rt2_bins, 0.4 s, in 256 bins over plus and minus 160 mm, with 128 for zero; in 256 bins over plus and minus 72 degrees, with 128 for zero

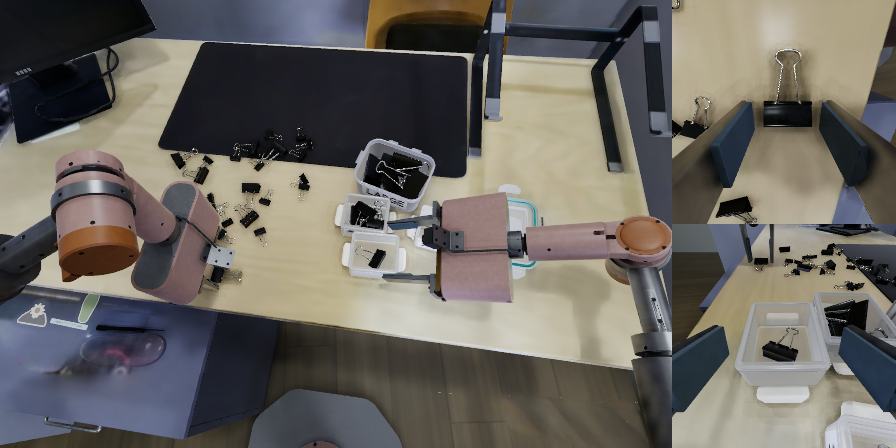R 479 -127 51, 1 90 -44, 100 0 1, 77. L 425 159 20, -1 0 -100, -100 2 1, 45. Camera 293 -95 569, 39 11 -91, 13 -99 -6

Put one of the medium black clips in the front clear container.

0 128 127 125 129 127 128 0 128 127 125 128 128 128 109
